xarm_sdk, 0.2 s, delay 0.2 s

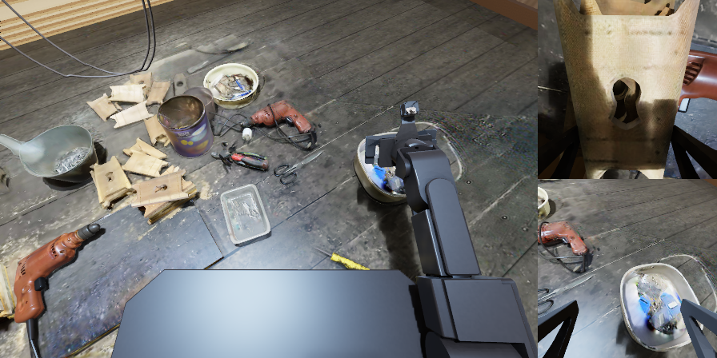R 600 -274 303, 83 -9 -55, 0 -99 17, 99. L 225 756 169, 16 14 -98, 72 -70 1, 85. Base. Camera 217 24 769, 50 0 -87, 0 -100 0
right.set_servo_cartesian([600.4, -274.4, 302.6, 163.2, -54.9, 14.0])
right.set_gripper_position(844)
left.set_servo_cartesian([225.1, 755.9, 169.5, 179.1, -12.2, 46.0])
left.set_gripper_position(722)
base.move(0.0, 0.0, 0.0)

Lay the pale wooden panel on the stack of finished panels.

right.set_servo_cartesian([600.4, -274.1, 302.5, 163.2, -54.9, 14.0])
right.set_gripper_position(843)
left.set_servo_cartesian([226.3, 759.2, 168.1, 179.3, -12.1, 46.0])
left.set_gripper_position(371)
